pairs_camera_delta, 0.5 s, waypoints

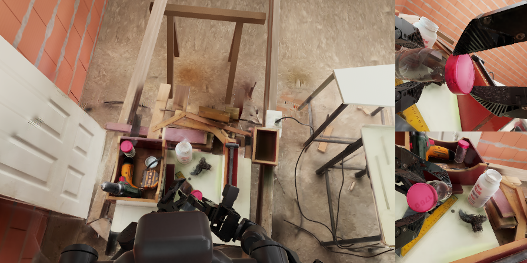R -8 268 1191, -45 -20 87, 80 34 49, 56. L -46 224 1267, 53 -65 55, 41 76 50, 49. Camera 1348, 2 -39 -92

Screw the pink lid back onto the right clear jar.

R: position x=-12 y=-10 z=+0 rotation rx=+4.4 ry=-3.8 rz=+2.4 grip=-16 | L: position x=+0 y=+0 z=+0 grip=-19
